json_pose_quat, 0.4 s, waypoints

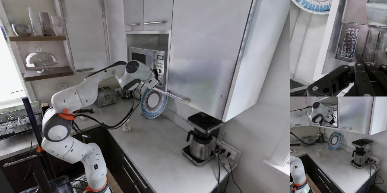R 525 43 597, 83 33 -45, 40 22 89, 0. Camera -135 -655 897, 56 72 -40, 79 -62 0
{"arm": {"position": [0.525, 0.043, 0.597], "rotation": [0.307, 0.458, 0.718, 0.424], "gripper": 0.000}}

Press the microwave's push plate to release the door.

{"arm": {"position": [0.523, 0.065, 0.583], "rotation": [0.280, 0.469, 0.719, 0.430]}}
